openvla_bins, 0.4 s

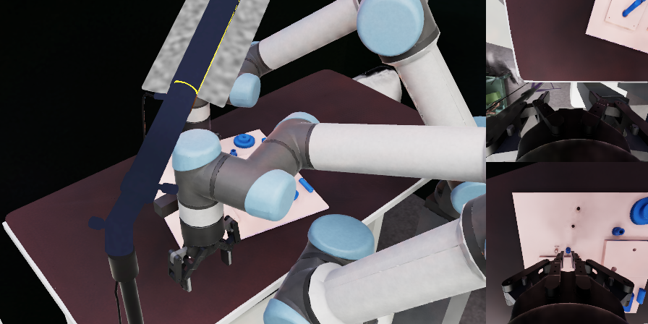R -117 6 1409, 0 79 61, 90 -27 35, 17. L -67 206 1002, 2 79 61, 75 -42 51, 85. Camera 925, -1 -79 -61

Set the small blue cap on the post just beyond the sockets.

128 129 129 128 128 128 52 128 128 128 128 128 128 255
